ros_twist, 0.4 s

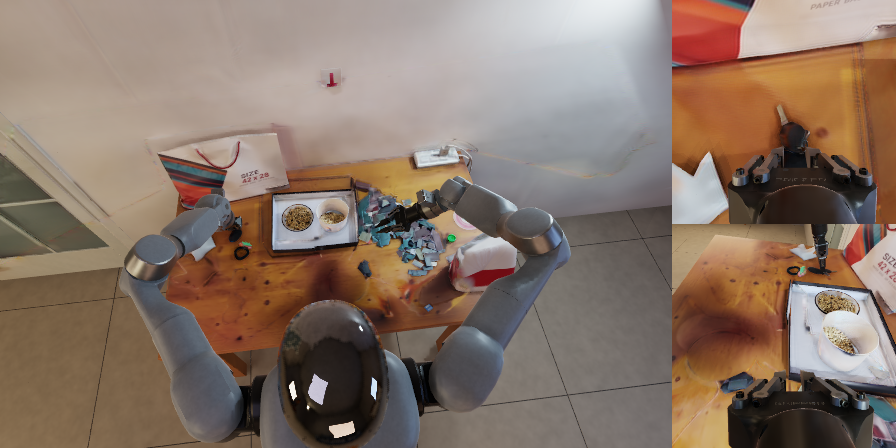R 541 -190 133, 6 75 -66, 100 1 10, 18. L 676 319 12, 32 -1 -95, -1 -100 0, 26. Camera -86 -8 1303, 49 -3 -87, -11 -99 -3

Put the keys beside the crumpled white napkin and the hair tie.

right_twist: {linear: {x: 0.000, y: 0.000, z: 0.000}, angular: {x: 0.00, y: 0.00, z: 0.00}}
right_gripper: {position: 0.018}
left_twist: {linear: {x: 0.003, y: 0.000, z: -0.006}, angular: {x: 0.00, y: 0.00, z: 0.00}}
left_gripper: {position: 0.000}
